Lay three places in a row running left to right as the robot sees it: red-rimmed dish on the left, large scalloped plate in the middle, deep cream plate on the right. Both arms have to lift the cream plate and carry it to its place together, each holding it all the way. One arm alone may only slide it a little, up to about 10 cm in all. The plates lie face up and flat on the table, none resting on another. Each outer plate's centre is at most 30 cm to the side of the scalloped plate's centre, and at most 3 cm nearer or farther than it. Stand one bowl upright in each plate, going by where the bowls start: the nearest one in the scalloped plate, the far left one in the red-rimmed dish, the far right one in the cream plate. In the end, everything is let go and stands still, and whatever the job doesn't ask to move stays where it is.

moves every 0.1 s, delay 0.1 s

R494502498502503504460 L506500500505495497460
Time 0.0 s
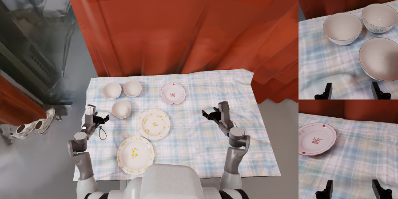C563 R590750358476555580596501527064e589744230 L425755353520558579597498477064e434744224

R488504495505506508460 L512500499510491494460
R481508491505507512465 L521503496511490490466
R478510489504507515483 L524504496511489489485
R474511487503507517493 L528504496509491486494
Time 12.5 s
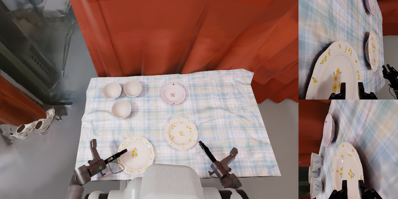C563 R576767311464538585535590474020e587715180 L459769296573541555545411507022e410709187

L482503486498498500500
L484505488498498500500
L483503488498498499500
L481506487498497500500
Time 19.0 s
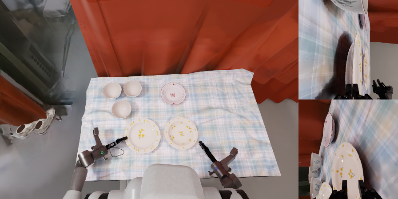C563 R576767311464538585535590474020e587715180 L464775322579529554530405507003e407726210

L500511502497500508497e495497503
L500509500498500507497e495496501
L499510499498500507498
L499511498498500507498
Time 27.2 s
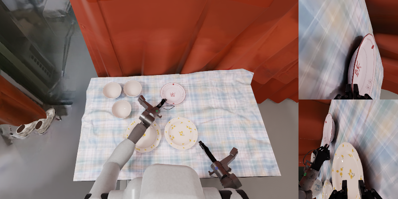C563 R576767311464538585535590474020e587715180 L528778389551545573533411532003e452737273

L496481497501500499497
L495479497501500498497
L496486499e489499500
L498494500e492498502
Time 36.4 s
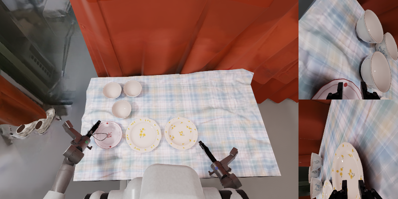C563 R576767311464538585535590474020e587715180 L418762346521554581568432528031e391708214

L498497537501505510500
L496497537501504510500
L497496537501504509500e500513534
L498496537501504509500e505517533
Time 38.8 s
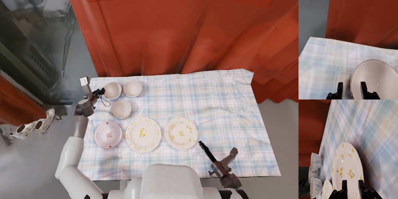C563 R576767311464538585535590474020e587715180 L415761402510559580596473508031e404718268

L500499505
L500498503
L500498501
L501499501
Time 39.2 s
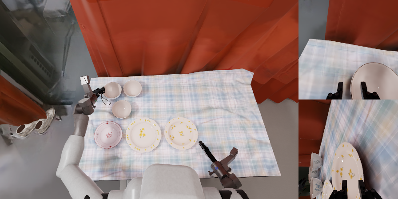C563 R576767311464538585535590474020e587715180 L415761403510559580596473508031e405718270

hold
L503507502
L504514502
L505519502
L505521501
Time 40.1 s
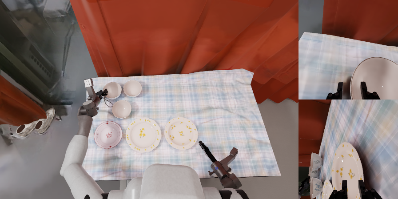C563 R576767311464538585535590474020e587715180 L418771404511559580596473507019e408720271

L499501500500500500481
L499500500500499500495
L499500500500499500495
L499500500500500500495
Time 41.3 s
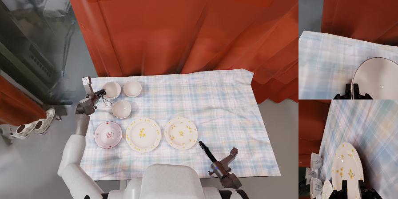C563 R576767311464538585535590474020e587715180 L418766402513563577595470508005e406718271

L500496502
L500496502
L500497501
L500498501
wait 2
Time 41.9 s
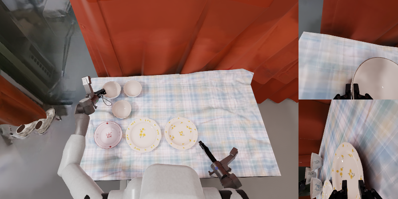C563 R576767311464538585535590474020e587715180 L418765402513562577595470508005e405718270

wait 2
L499489494500498500496
L498478489500497500496
L496475481501497500496
L493480474500497500496
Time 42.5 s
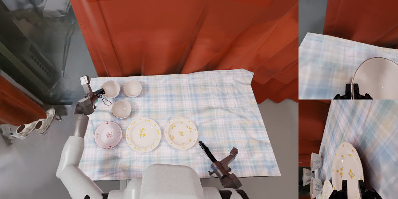C563 R576767311464538585535590474020e587715180 L416757397510562578594469513005e402718265

L491488469500497500496
L490492468
L489498467500498501496
L487500466e490500467
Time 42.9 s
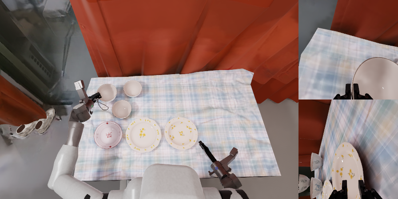C563 R576767311464538585535590474020e587715180 L411754384507562578594469516005e396717253

L490501466500499500496e491499466
L492502465
L495502464
L497503464
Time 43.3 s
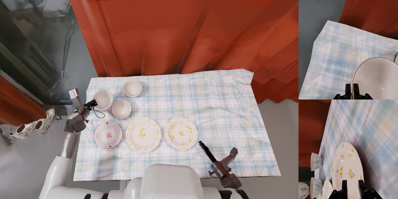C563 R576767311464538585535590474020e587715180 L408753372507562579593469517005e392714241

L502503464499501501496
L506502464499503501496
L510502465499504500496
L511503465499504500496e501491467
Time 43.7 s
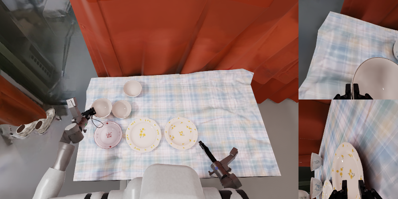C563 R576767311464538585535590474020e587715180 L409753358509562578594469514005e389708228

L513505465500505500496e505497467
L514507466500506500496
L513511466499506500496
L512514467499507500496
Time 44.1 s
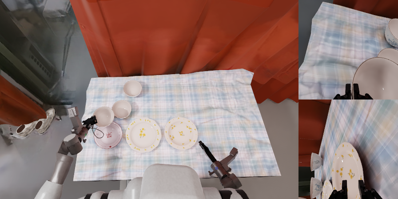C563 R576767311464538585535590474020e587715180 L415755344516561577595470504005e390706214

L510519469499507499496
L506521474499506499496
L503516482499504500496
L501514487499503500496
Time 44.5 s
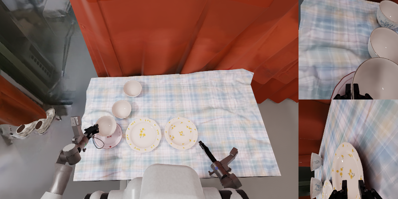C563 R576767311464538585535590474020e587715180 L417762335523562575595470496005e392704206

L501513489
L500514490499502500496e505501493
L501512491
L500510493500502499496
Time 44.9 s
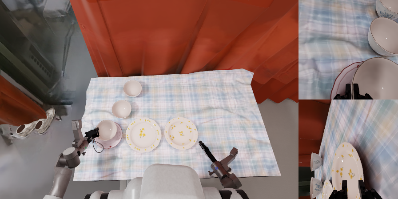C563 R576767311464538585535590474020e587715180 L417766332524562574595470494005e393704204

L501508494
L500508495
L501508497
L501509499
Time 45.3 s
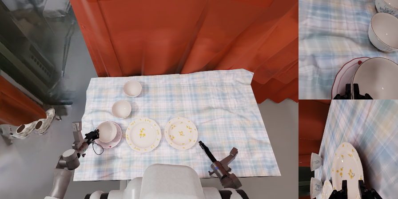C563 R576767311464538585535590474020e587715180 L417768330526562574595469493005e394704204

L501506499
L501503500500500500524
L501502500500500500524
L500502499499500500518
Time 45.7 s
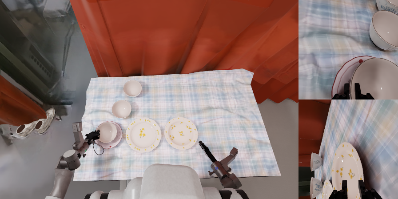C563 R576767311464538585535590474020e587715180 L417770331526561574595469493024e394704204

L500503499
L499502499
L500502498
L500502499
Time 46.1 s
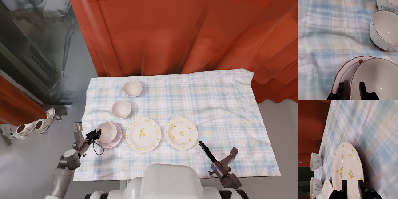C563 R576767311464538585535590474020e587715180 L417770330526562574595469493027e393704204

hold
hold
L497485500
L494470500
L500474513501501501500
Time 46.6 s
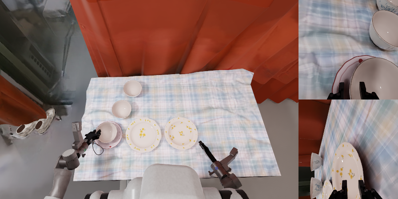C563 R576767311464538585535590474020e587715180 L416765330526563573595469493027e392703206

L509488524500502502500
L514493530499503502500
L514493530499503501500
L513493530499503501500e489503535
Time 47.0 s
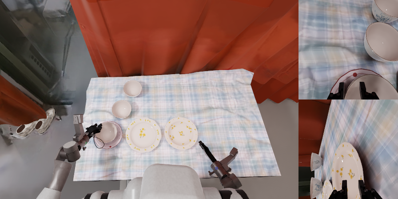C563 R576767311464538585535590474020e587715180 L422761342527565571595470491027e388703217

L512495530499503501500e492505535
L512494532499503501500
L512495532499503502500
L513495532500503501500
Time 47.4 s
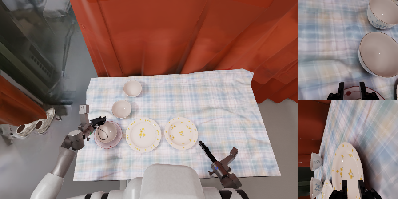C563 R576767311464538585535590474020e587715180 L426760352528567569595472488027e387706229

L514496532500503500500
L512497530499502501500
L511498526
L510498521500501500500
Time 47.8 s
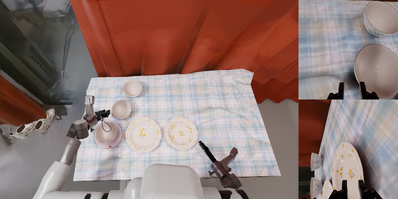C563 R576767311464538585535590474020e587715180 L431760363530568567595473486027e390712240

L506499512
L504500510
L504502509
L505502509500501500500
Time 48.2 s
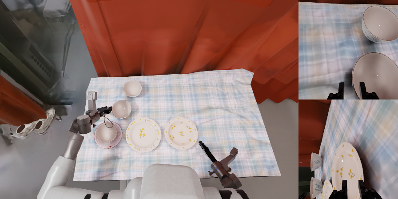C563 R576767311464538585535590474020e587715180 L433760367530569566595473485027e393715245

L504501508
L504501507
L504501506
L504501506
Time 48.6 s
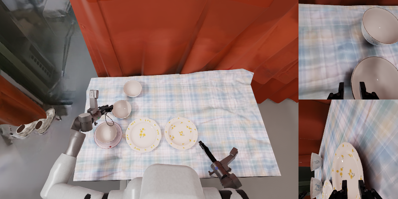C563 R576767311464538585535590474020e587715180 L435761370530569566595473484027e395717249

L504501507
L503501504
L502500501
hold
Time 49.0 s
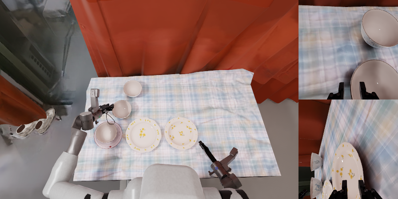C563 R576767311464538585535590474020e587715180 L435761371530569566595473484027e395718250

hold
L504508500500501500500
L505516500
L506520499
L506521499
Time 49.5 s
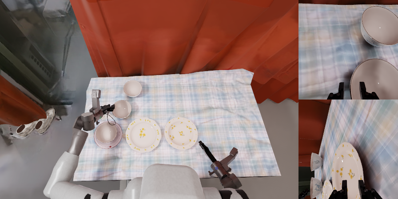C563 R576767311464538585535590474020e587715180 L437767371531569566595474484027e396719250

L505519499
L504516499
L502508499499500500472
L501503499499500500472
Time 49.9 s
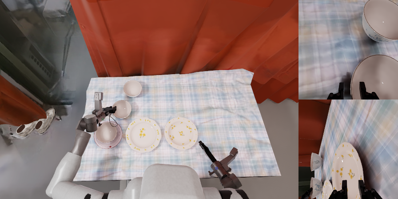C563 R576767311464538585535590474020e587715180 L438772371531569565595473484010e397720250

L500500500500500500485
L500500500500500500495
L500500500500500500495
L500500500500500500495
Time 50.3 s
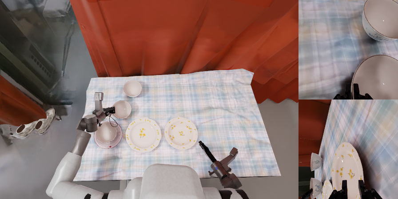C563 R576767311464538585535590474020e587715180 L438772371531569565595473484005e398720250

L502494500498500499495
L504488499497500498495
L505481500497500497495
L506477500498500497496
L503482502
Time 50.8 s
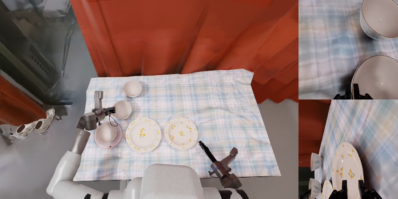C563 R576767311464538585535590474020e587715180 L440767370533572561594469485005e398720251

L502491503
L500496502
L500497502
L500497501
L501497501
L501497501
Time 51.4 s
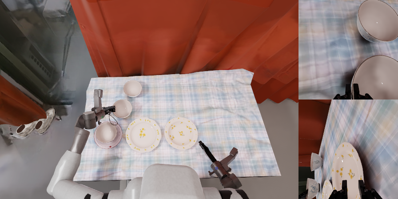C563 R576767311464538585535590474020e587715180 L440765370533572561594469485005e398720252

hold
hold
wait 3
L509496494500504500496
L517491487500508500496
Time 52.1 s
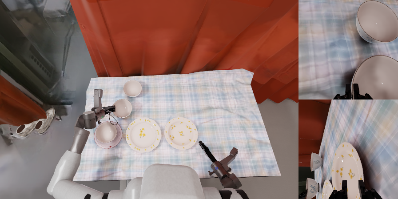C563 R576767311464538585535590474020e587715180 L441764369534571561594469483005e397719251

L523491482500510501496
L524494480500510501496
L526497479500510500496e489486496
L525499479499510500496e489485497
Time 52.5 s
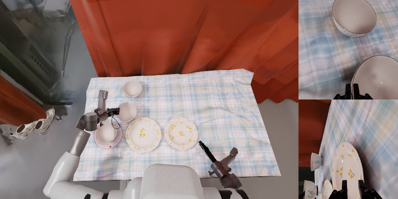C563 R576767311464538585535590474020e587715180 L453761361544571555590469469005e395716250

L525500479499510501496
L525500480500510501496
L525502479500510500496
L525504479499510500496
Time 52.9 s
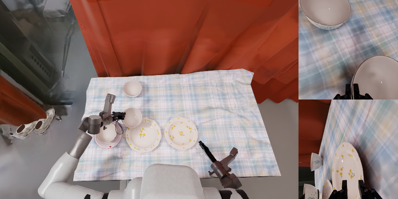C563 R576767311464538585535590474020e587715180 L463760352551571548584469456005e392713249

L526506479500510500496
L526507479500510500496e496494501
L524510480499509500496e497494502
L521511483500508501496
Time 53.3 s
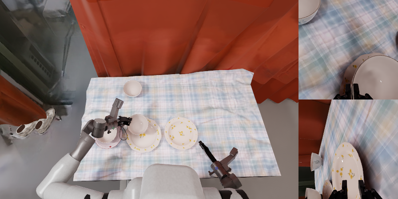C563 R576767311464538585535590474020e587715180 L472763345556572541578469446005e392712249

L515508489500506500496
L512507490499503500496
L509508492
L510509490500501500496
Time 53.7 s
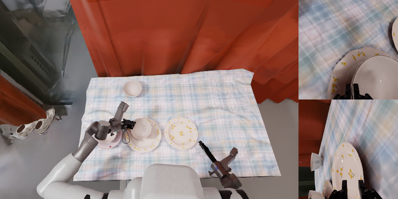C563 R576767311464538585535590474020e587715180 L477766341558572539576470442005e392713249

L508508491
L506507493
L505505494
L503506496e498497501
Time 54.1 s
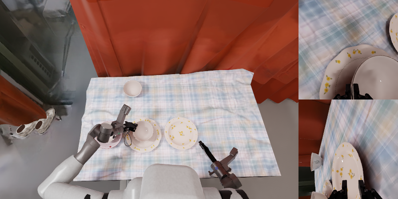C563 R576767311464538585535590474020e587715180 L479767338558572538576470442005e392713249

L501508498e498497502
L498509500
L499506500
L500504499500501499524
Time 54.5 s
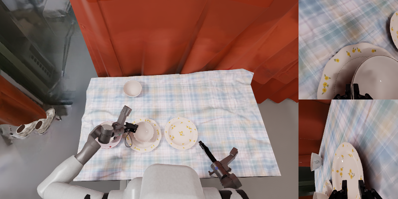C563 R576767311464538585535590474020e587715180 L480770338559571538575470441007e392713249

L501503499500501499524
L498504499499500501517
L498504499
L499503499
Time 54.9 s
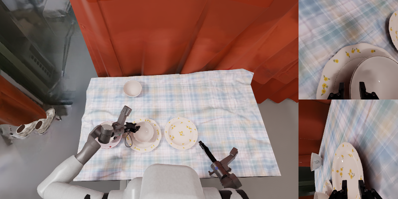C563 R576767311464538585535590474020e587715180 L480770338559571538575470441027e392713249

L499503499
L499503499
L499502499
hold
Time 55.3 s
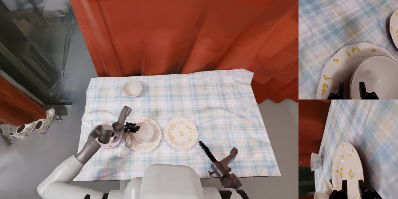C563 R576767311464538585535590474020e587715180 L480770338559572538575469441027e392713249

hold
L497486502
L495471504
L491473519503497500505
L488486530504494500505
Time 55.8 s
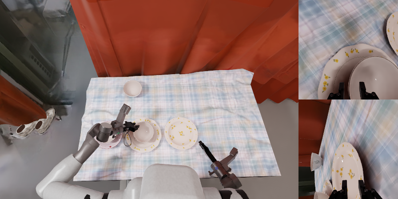C563 R576767311464538585535590474020e587715180 L478763341558572539576470442028e392712250

L488494532503492499500
L488494533503492499500
L488494533503492499500
L488494534503492499500
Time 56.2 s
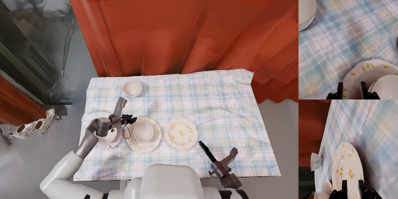C563 R576767311464538585535590474020e587715180 L473762354553570548582472450031e395715254

L489494533503492499500
L488494533503492499500
L488494533503492499500
L487495534503492499500
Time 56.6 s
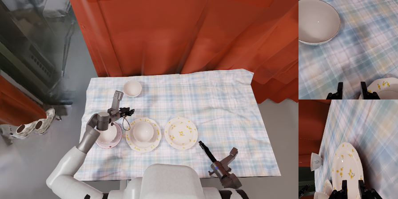C563 R576767311464538585535590474020e587715180 L468761366548568555587472459031e399718259

L488495534503493499500
L488495534503492499500
L488496533503492499500
L488497533503492499500
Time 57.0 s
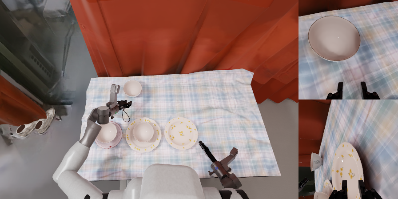C563 R576767311464538585535590474020e587715180 L463760382541565564591473469031e404720266

L487497533503492500500
L489498532503493500500
L489499533503493499500
L488499533503492499500
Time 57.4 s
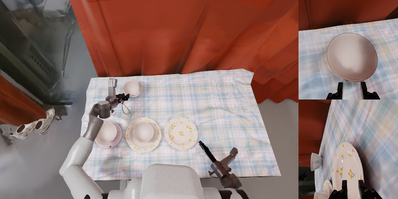C563 R576767311464538585535590474020e587715180 L458760395534562570594473478031e409721271

L494498519502495499500
L495499517502496500500
L493500520502495500500
L493500520502495499500
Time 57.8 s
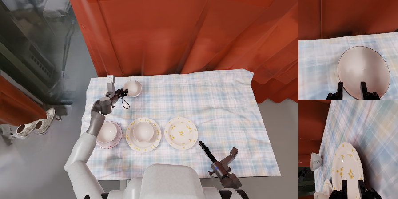C563 R576767311464538585535590474020e587715180 L455760403529560574595473484031e413721276

L496499512
L497500509
L497500511
L497499511501499500500e508501507
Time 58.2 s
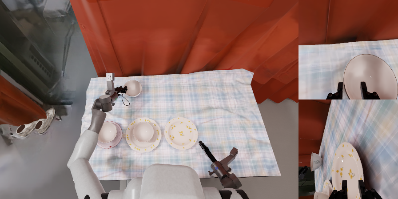C563 R576767311464538585535590474020e587715180 L454761406529560575595473485031e415720278

L498499509e508502505
L499500507
L497500507500499500500
L498498507
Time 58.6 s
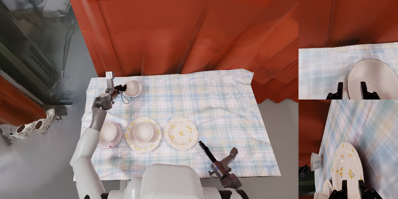C563 R576767311464538585535590474020e587715180 L453762409527560575596474487031e418720280

L499499507
L499499505
L500498503
L501498502
